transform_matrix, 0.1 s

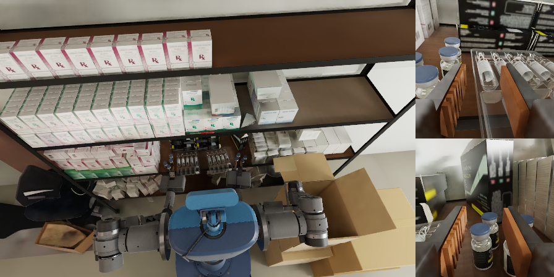R 439 -202 78, 98 -16 6, -16 -98 -8, 25. L 436 183 68, 97 -13 -21, -11 -99 10, 23. Camera -175 25 1278, 56 -4 -83, -9 -100 -1
right matrix: -0.071 -0.159 0.985 0.439 -0.068 -0.984 -0.164 -0.202 0.995 -0.078 0.059 0.078; gripper: 0.025
left matrix: 0.223 -0.108 0.969 0.436 0.072 -0.989 -0.127 0.183 0.972 0.098 -0.212 0.068; gripper: 0.023

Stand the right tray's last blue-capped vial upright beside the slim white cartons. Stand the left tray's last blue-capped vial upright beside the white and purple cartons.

right matrix: 0.021 -0.121 0.992 0.441 -0.046 -0.992 -0.120 -0.198 0.999 -0.044 -0.026 0.081; gripper: 0.023
left matrix: 0.310 -0.098 0.946 0.438 0.081 -0.988 -0.129 0.172 0.947 0.117 -0.299 0.071; gripper: 0.022
